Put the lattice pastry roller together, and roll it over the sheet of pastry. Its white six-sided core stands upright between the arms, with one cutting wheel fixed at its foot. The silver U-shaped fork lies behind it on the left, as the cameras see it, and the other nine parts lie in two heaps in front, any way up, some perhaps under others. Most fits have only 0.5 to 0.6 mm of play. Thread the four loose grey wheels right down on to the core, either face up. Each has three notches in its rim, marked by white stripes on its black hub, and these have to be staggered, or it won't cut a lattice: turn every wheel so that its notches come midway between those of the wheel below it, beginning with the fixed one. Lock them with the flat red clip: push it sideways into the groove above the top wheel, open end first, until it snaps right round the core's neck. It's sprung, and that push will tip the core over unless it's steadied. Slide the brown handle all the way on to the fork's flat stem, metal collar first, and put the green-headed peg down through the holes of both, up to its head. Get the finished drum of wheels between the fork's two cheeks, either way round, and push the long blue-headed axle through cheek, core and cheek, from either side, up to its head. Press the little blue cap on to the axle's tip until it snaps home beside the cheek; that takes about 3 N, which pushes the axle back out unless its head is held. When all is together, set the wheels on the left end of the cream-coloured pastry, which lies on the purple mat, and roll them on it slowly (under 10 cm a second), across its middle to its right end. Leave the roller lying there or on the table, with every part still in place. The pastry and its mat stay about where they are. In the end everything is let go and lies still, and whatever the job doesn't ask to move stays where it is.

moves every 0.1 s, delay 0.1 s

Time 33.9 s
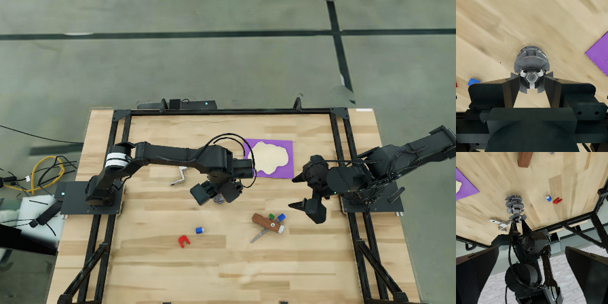C565 R541695307427568503475477406080 L487738325498600502580500560033

L501507500
L500508501
L500507500
L500506500
L501508500
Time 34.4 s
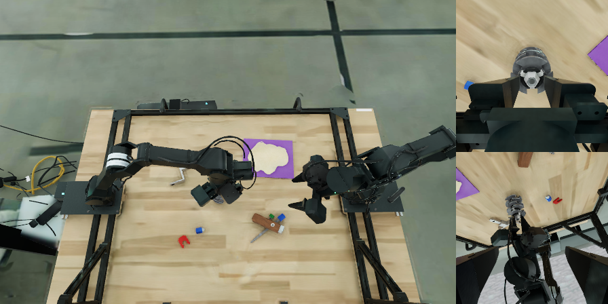C565 R541695307427568503475477406080 L488741326498600502580500560033

L500507500
L500503500
hold
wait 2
L500501500500500500514
L500501501500500500512
